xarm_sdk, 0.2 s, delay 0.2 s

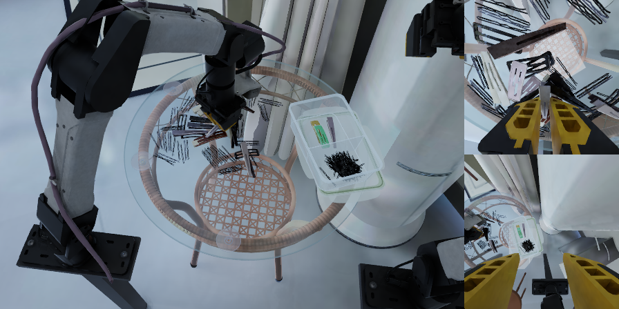R 275 -255 309, 46 -2 -89, 2 -100 3, 60. L 317 89 27, -2 1 -100, -62 -78 0, 9. Camera -199 1 695, 54 7 -84, 12 -99 0
right.set_servo_cartesian([274.9, -255.2, 308.6, 178.2, -27.2, 1.7])
right.set_gripper_position(544)
left.set_servo_cartesian([316.6, 89.1, 26.6, -180.0, 1.3, -38.3])
left.set_gripper_position(82)

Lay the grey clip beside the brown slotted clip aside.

right.set_servo_cartesian([275.2, -255.1, 308.4, 178.3, -27.2, 1.7])
right.set_gripper_position(543)
left.set_servo_cartesian([317.2, 88.3, 48.4, -180.0, 1.6, -38.2])
left.set_gripper_position(46)
